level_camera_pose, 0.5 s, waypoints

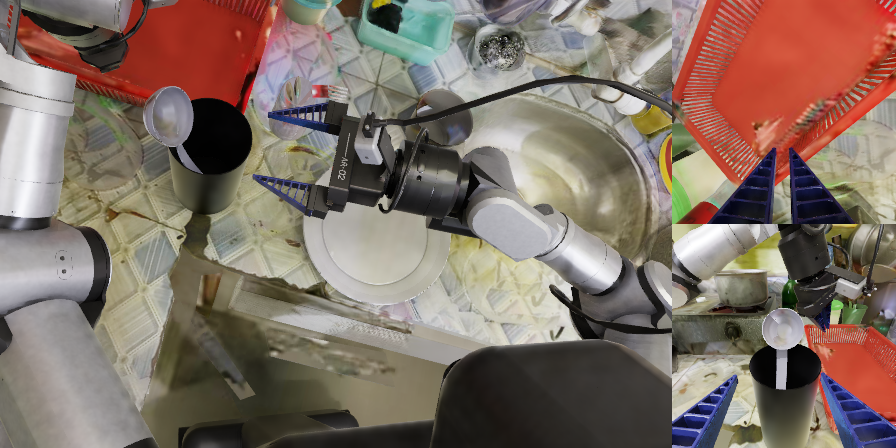R 75 611 266, -98 10 18, 18 -1 98, 84. L -146 676 432, 1 91 42, 45 37 -81, 15. Camera 842, 25 93 26, 97 -26 0
R519653316402510518518499598084 L464669358501591542545537419015

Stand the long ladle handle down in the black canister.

done
